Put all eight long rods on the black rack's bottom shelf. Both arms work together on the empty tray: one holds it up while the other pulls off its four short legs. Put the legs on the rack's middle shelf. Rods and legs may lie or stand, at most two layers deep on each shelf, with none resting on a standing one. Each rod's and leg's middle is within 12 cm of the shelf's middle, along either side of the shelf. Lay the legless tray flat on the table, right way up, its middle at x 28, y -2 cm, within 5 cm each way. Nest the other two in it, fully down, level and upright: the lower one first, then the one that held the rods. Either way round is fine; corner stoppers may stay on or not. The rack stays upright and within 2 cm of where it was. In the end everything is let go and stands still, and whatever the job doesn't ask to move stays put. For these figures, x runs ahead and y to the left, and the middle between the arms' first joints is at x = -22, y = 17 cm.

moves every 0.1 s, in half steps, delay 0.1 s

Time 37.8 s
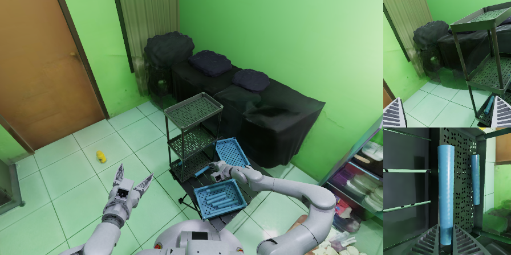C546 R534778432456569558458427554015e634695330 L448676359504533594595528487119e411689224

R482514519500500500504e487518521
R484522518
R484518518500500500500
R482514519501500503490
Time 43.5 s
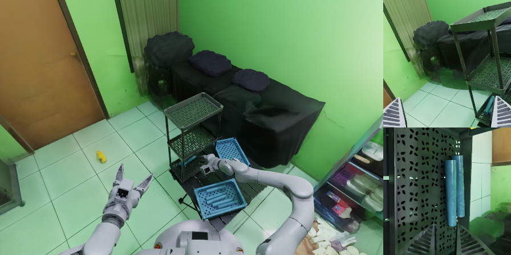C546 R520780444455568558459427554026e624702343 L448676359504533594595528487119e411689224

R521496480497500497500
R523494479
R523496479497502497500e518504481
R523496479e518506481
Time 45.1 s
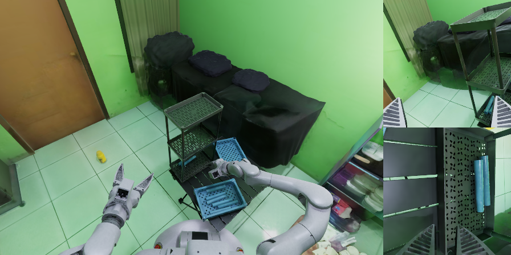C546 R535776427465580548455440566026e632696334 L448676359504533594595528487119e411689224

R525508480488506493500
R524508477488504493500
R520500482490504494500
R521498485491504494500
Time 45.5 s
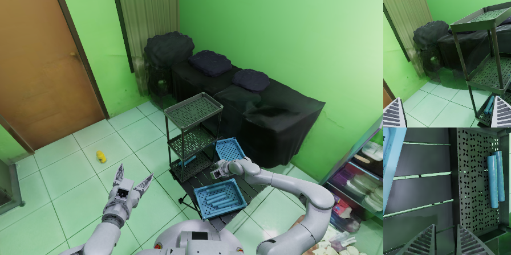C546 R540777422469585543454447572026e632696334 L448676359504533594595528487119e411689224

R521498485491504494500
R524500484490506494500
R526500484490506494500
R523500485490504494500
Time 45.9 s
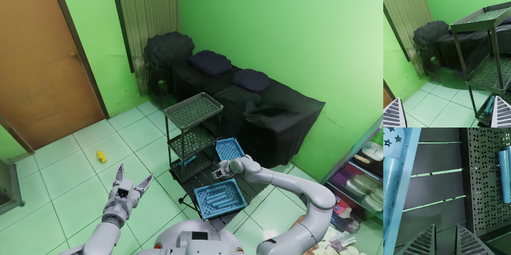C546 R545777418475590537455456577026e632694334 L448676359504533594595528487119e411689224

R521500485490504494500
R519500484490504494500
R522500483490506494500e495502507
R524500484490506494500e495502507
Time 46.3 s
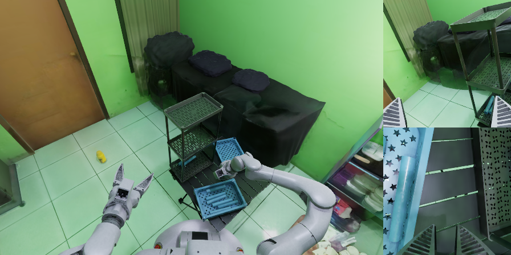C546 R548777414479593531456463581026e631692335 L448676359504533594595528487119e411689224

R525508480488506493500
R524506482488504493500
R522502483490504494500
R522502483490504494500
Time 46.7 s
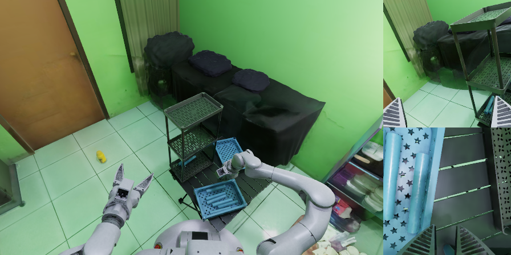C546 R553776410485596524457472586026e630691336 L448676359504533594595528487119e411689224

R523504481490504494500
R524504482490506492500
R524504482490506494500e490474505
R522504483490504494500e490472503
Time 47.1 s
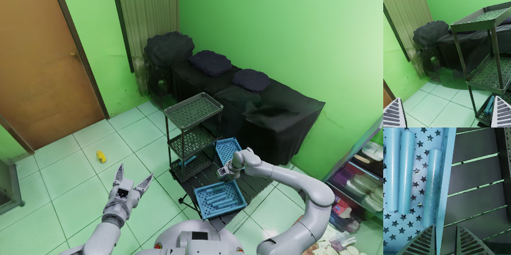C546 R558778405490598516460482590026e629689337 L448676359504533594595528487119e411689224

R516494493493502495500
R513500490493502495500
R513504488493502495500
R514504486493502495500e491474501
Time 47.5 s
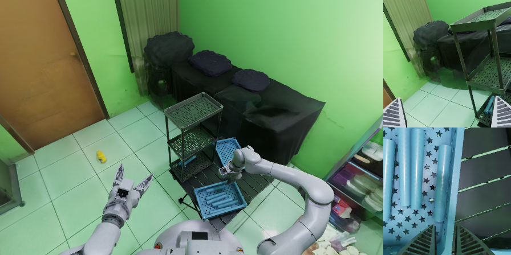C546 R560777403493599512461487591026e628685337 L448676359504533594595528487119e411689224

R515504489493502495500e489468500
R509494499
R507496498497500497500
R507502492
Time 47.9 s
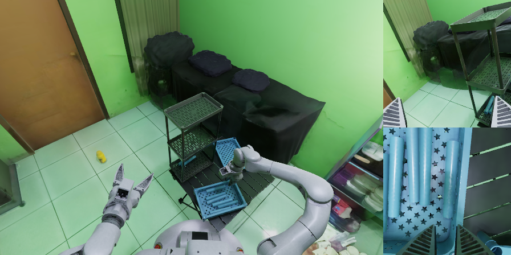C546 R563777401496600508462491592026e626681337 L448676359504533594595528487119e411689224

R507504492494500498500e491476501
R509504493e490470498
R505494504499500497500
R504496500
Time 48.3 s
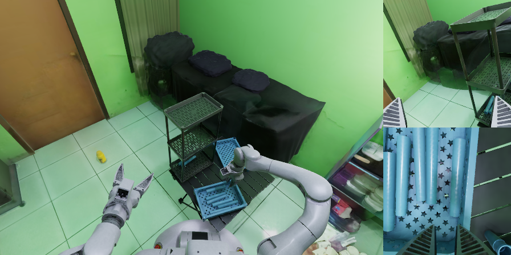C546 R564777400497600505463494593026e625678337 L448676359504533594595528487119e411689224

R507502494497500497500
R509504493e492478499
R509504495496502499500e490474498
R506496502
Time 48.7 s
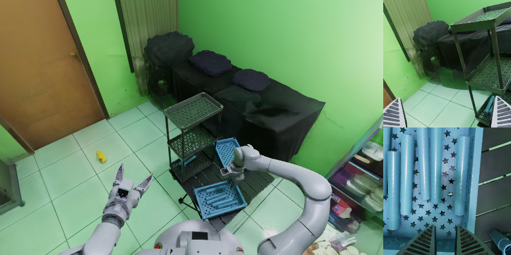C546 R566777398498600503464497593026e624676337 L448676359504533594595528487119e411689224

R506500500499500497500
R506502496
R507504494497500497500
R509504495496502499500e487476501
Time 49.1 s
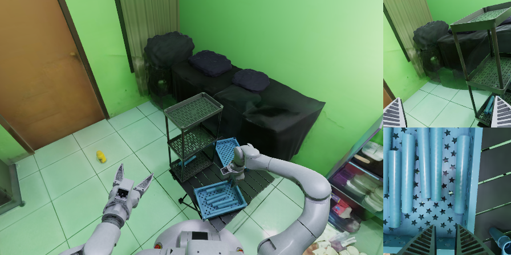C546 R566777398499600502464498593026e623673337 L448676359504533594595528487119e411689224

R508504497e486472499
R502494507
R500498504
hold
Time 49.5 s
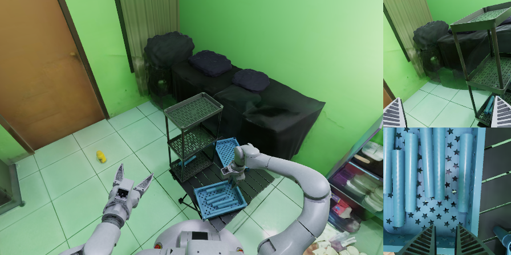C546 R567777397499600501465499594026e622670336 L448676359504533594595528487119e411689224

hold
hold
hold
R504500489
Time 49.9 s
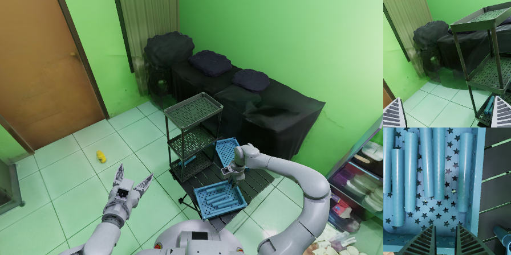C546 R567777397499600501465499594026e622670336 L448676359504533594595528487119e411689224

R507500477
R509500471
R513500473
R513498473501502498500e507484481
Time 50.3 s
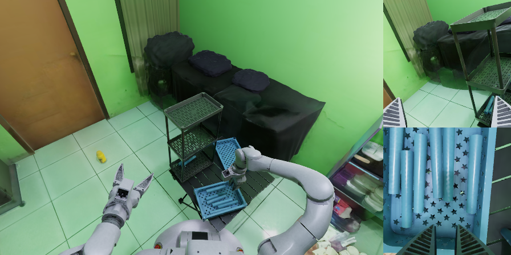C546 R568777393499600500464499593026e624669334 L448676359504533594595528487119e411689224

R512498475e505482481
R508496480
R508498480
R508498480500504500500
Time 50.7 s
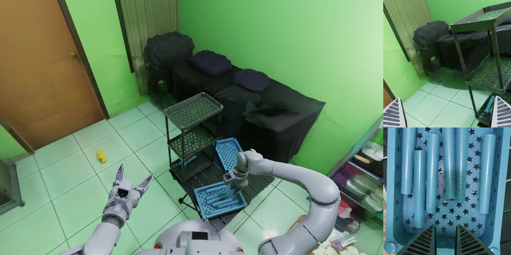C546 R570777387500600501464499593026e626667330 L448676359504533594595528487119e411689224

R509498482
R508500484
R508500486
R507500488e501486487
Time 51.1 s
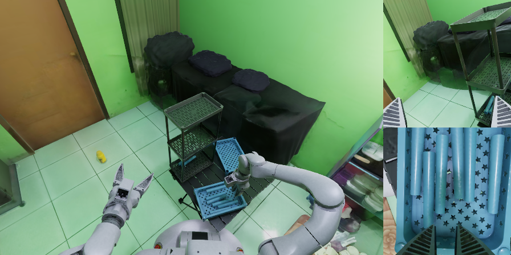C546 R571777384500600500465500594026e627666327 L448676359504533594595528487119e411689224

R506500490e500484489
R502496490
R503498488
R503500488
